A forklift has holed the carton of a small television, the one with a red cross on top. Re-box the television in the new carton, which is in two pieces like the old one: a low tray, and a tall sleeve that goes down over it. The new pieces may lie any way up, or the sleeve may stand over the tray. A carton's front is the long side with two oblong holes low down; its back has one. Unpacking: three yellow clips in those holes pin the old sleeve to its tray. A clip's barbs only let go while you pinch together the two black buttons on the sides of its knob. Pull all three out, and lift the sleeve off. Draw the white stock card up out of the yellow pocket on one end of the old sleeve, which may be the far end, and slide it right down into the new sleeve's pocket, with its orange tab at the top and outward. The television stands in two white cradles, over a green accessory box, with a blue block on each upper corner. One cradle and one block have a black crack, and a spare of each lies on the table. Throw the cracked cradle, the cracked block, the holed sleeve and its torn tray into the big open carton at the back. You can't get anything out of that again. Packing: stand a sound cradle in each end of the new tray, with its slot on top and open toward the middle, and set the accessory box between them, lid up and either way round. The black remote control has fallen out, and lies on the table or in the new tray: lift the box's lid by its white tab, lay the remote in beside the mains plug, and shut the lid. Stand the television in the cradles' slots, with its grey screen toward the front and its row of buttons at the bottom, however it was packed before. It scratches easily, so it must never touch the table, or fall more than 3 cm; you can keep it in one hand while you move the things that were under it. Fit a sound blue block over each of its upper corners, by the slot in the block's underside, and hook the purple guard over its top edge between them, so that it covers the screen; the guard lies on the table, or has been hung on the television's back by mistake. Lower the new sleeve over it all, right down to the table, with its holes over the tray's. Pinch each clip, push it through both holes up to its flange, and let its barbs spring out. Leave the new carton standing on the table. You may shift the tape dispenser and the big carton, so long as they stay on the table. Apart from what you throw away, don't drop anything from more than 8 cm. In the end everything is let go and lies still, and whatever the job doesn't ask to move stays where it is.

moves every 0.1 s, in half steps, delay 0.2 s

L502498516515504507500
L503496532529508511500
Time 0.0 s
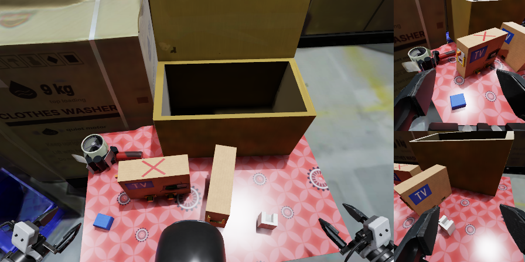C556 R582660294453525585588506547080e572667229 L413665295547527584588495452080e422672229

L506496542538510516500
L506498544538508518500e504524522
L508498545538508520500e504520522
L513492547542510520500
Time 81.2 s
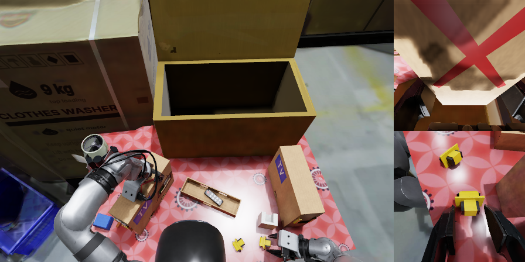C556 R553721282427566519525500597038e579653256 L458692333516593532411499546072e434627283

R513504493497504494500
R513504493497504494500
R513504491495502494500
R515506488495502494500
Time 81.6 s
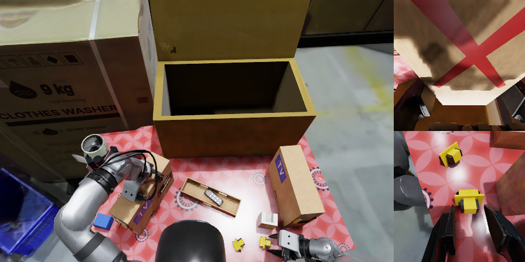C556 R554721283428566519525500597038e579653256 L458692333516593532411499546072e434627283

R515506488495502494500
R515504490495502494500
R513504489496500496500
R513504489495500494500
R513504491495502494500
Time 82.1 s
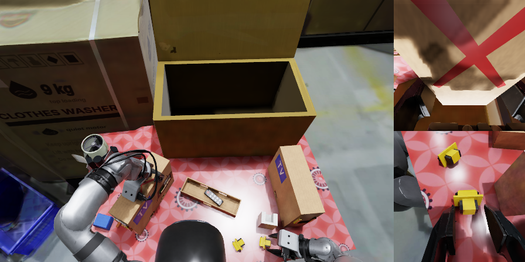C556 R553721283428566519525500597038e579653256 L458692333516593532411499546072e434627283

R513504491495502494500
R515504490495502494500
R515504490497502494500
R515504492497502494500
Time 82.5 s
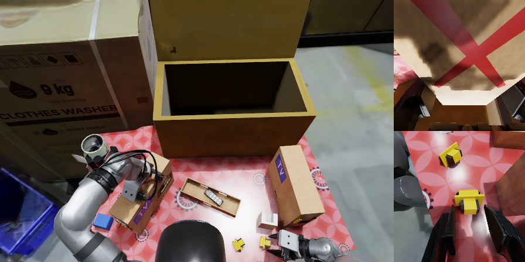C556 R553721282428567519525500597038e579653256 L458692333516593532411499546072e434627283

R527492487497502494500 L495498507500484500490
R539480484495502494500 L491498511500468500490
R547470483496502496500 L489498513500458500490
R549468485 L487498515500454500490
R537480488 L483498516502452500490
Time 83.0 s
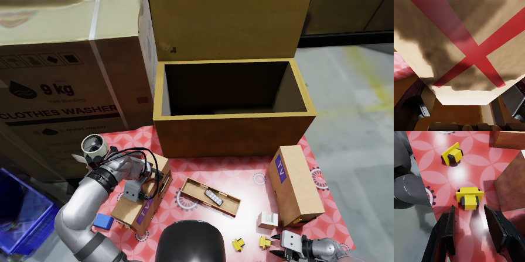C556 R556719281428567518524500597038e579652256 L457692334512594533407499536072e435627283

R525490493499504494500 L481498516502452500490e494512505
R518498494497504494500 L481498514502452500490e492514505
R517502492497504494500 L483498514502452500490
R515502490495502494500 L481498510502452502490
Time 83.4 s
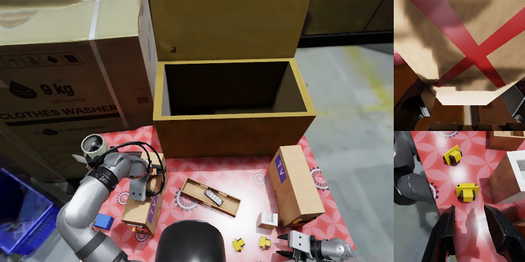C556 R559715281427566518524500597038e579651255 L455692335503594535401499511072e435627284

R515502492497504494500 L483498510502450500490
R515502492497504494500 L485500508502450500490
R515502492495502494500 L484498506502450500490
R515502490495502494500 L484500504502452500490e496510504
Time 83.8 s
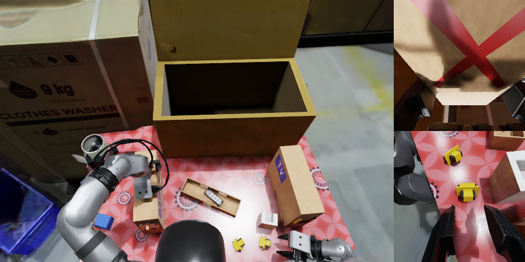C556 R559715281427566519525500597038e579650255 L452692336491594534402498480072e435629284

R515504490495502494500 L484498502500452500490e496512504
R515504492497504494500 L486498499500452500490
R515504492497504494500 L484498498500450500490
R515504492495504494500 L487498495502450500490
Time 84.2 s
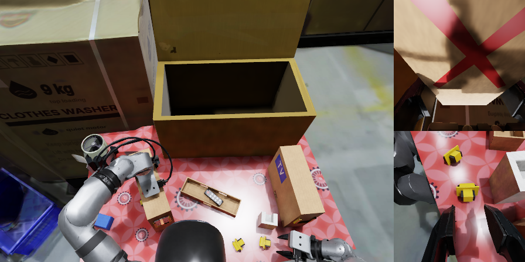C556 R559715281427566518524500597038e579650255 L450692336483593532410498457072e435630285

R515502490495502494500 L489498493502450500490
R515502490495502494500 L489500491502452500490
R515502490495502494500 L491500491500452500490
R515502492495502494500 L491500491500450500490
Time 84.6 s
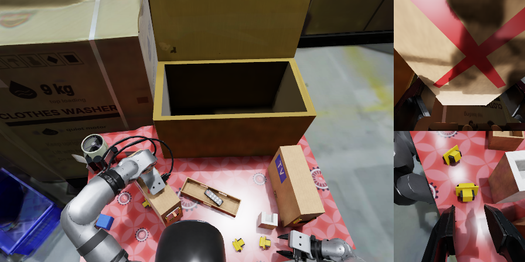C556 R559715281427566519525500597038e579650255 L448692335475593526425498434072e436630286

R515502492497504494500 L491500489500450500490
R515502492497504494500 L493500491500466500490e503510506
R515502492497504494500 L495500494500482500490e496510502
R515504490495502494500 L496500496500494500490
